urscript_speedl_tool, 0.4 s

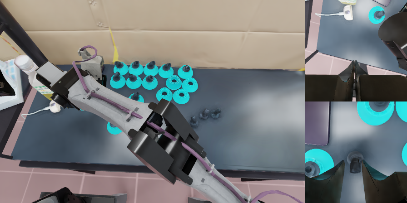R -200 539 291, 5 78 63, 100 1 -9, 28. L -329 321 195, -11 88 47, 97 0 22, 0. Camera 578, -2 89 45, 100 2 0

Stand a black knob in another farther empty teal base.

speedl(in_tool([-0.001, -0.001, 0.001, 0.00, 0.00, 0.00]), a=5) # right
rq_move(174) # right
speedl(in_tool([0.000, 0.000, 0.000, 0.00, 0.00, 0.00]), a=5) # left
rq_move(255) # left
